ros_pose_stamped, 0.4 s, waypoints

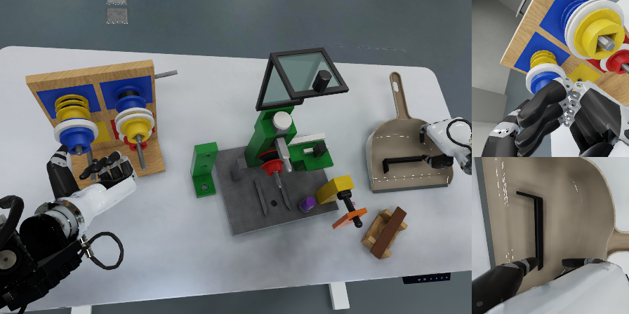R 475 -429 67, 25 6 -97, 96 10 25, 29, tips -33 98 196, -38 152 215, -44 110 161, -64 116 153, -85 122 146. L 379 331 217, 79 46 -41, -3 -63 -78, 52, tips 39 99 193, 42 182 205, 46 120 151, 68 124 144, 89 128 137. Camera 146 195 762, 39 -19 -90, -7 -98 18
right_pose: {position: {x: 0.4748, y: -0.4289, z: 0.0674}, orientation: {x: 0.664, y: 0.737, z: 0.105, w: 0.073}}
right_gripper: {position: 0.0290}
right_thumb: {thumb_x: -0.0334, thumb_y: 0.0985, thumb_z: 0.1964}
right_index: {index_x: -0.0377, index_y: 0.1523, index_z: 0.2152}
right_middle: {middle_x: -0.0436, middle_y: 0.1102, middle_z: 0.1607}
right_ring: {ring_x: -0.0643, ring_y: 0.1157, ring_z: 0.1528}
right_little: {little_x: -0.0851, little_y: 0.1215, little_z: 0.1458}
left_pose: {position: {x: 0.3794, y: 0.3306, z: 0.2169}, orientation: {x: -0.815, y: 0.201, z: -0.388, w: 0.381}}
left_gripper: {position: 0.0517}
left_thumb: {thumb_x: 0.0392, thumb_y: 0.0991, thumb_z: 0.1932}
left_index: {index_x: 0.0419, index_y: 0.1821, index_z: 0.2049}
left_middle: {middle_x: 0.0462, middle_y: 0.1196, middle_z: 0.1514}
left_ring: {ring_x: 0.0676, ring_y: 0.1242, ring_z: 0.1441}
left_little: {little_x: 0.0886, little_y: 0.1278, little_z: 0.1367}

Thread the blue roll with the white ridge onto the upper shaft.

right_pose: {position: {x: 0.4746, y: -0.4291, z: 0.0671}, orientation: {x: 0.663, y: 0.738, z: 0.103, w: 0.074}}
right_gripper: {position: 0.0323}
right_thumb: {thumb_x: -0.0332, thumb_y: 0.1003, thumb_z: 0.1953}
right_index: {index_x: -0.0378, index_y: 0.1513, index_z: 0.2150}
left_pose: {position: {x: 0.4001, y: 0.3354, z: 0.2164}, orientation: {x: -0.814, y: 0.203, z: -0.391, w: 0.379}}
left_gripper: {position: 0.0571}
left_thumb: {thumb_x: 0.0392, thumb_y: 0.0999, thumb_z: 0.1933}
left_index: {index_x: 0.0420, index_y: 0.1812, index_z: 0.2050}
left_little: {little_x: 0.0885, little_y: 0.1278, little_z: 0.1367}
